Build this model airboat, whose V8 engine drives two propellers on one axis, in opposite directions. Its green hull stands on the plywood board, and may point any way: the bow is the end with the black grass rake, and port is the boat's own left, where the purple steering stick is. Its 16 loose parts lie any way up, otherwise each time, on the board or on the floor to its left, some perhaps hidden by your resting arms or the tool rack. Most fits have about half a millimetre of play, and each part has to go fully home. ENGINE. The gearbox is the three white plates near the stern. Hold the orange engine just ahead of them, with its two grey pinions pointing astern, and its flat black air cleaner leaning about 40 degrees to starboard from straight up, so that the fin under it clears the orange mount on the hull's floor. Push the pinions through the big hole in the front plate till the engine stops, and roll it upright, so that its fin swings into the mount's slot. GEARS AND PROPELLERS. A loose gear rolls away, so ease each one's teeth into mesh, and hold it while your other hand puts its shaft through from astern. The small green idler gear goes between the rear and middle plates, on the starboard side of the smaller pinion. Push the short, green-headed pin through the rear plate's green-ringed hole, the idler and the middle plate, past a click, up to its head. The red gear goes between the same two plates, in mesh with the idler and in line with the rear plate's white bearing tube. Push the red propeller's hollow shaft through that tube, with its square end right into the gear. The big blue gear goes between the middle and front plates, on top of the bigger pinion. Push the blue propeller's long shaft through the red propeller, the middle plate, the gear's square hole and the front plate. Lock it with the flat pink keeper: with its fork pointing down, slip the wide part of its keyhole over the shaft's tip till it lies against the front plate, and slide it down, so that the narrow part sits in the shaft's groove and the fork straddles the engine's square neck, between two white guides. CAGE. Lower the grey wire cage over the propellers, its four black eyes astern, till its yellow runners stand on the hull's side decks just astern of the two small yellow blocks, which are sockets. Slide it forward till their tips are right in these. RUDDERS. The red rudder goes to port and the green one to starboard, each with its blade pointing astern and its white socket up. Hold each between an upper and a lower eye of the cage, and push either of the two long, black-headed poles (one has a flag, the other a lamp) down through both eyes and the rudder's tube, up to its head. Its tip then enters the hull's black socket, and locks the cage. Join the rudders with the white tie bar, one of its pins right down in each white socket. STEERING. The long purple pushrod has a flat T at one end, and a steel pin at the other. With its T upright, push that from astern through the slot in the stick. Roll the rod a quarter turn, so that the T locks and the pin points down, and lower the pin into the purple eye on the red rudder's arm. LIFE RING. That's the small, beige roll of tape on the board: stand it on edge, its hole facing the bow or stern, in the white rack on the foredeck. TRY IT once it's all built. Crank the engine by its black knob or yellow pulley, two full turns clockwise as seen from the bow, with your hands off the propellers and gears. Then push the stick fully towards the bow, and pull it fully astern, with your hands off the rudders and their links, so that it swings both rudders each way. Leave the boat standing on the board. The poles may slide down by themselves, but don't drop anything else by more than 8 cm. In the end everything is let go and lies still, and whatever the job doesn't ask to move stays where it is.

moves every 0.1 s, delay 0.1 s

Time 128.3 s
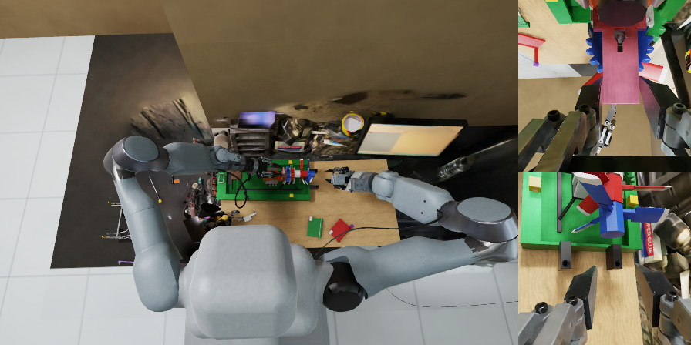C573 R566791335451579536502460592033e623656263 L520788341586552500500499600029e405679314

L506500501
L504500501
hold
hold
hold
